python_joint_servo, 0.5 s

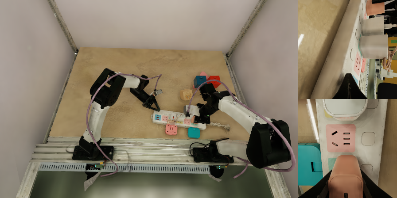R joints 14 71 40 -55 -11 -69, 178 -230 56, 1 19 -98, 99 -13 -1, 28. L joints -32 130 81 -46 68 18, 243 -27 39, -52 -77 -37, -37 -19 91, 0. Camera -157 41 838, 51 -1 -86, 1 -100 2
right.servo_j([0.244, 1.240, 0.693, -0.959, -0.186, -1.201])
right.gripper.move(0.028)
left.servo_j([-0.557, 2.276, 1.409, -0.809, 1.187, 0.310])
left.gripper.move(0.000)

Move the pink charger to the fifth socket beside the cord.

right.servo_j([0.245, 1.238, 0.684, -0.947, -0.186, -1.197])
right.gripper.move(0.043)
left.servo_j([-0.560, 2.282, 1.421, -0.826, 1.106, 0.302])
